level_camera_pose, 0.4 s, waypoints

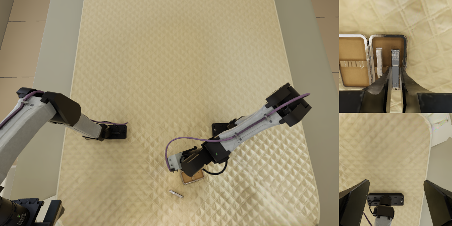R -351 532 -148, -1 88 -47, -100 -2 -3, 87. L 84 815 -1, -45 88 -15, -30 0 95, 12. Camera 852, 0 97 26, 100 0 0
R412633213499588453400498497087 L521704250455588485470500595012

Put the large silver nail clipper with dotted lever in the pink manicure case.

L521704250455588486470500596000
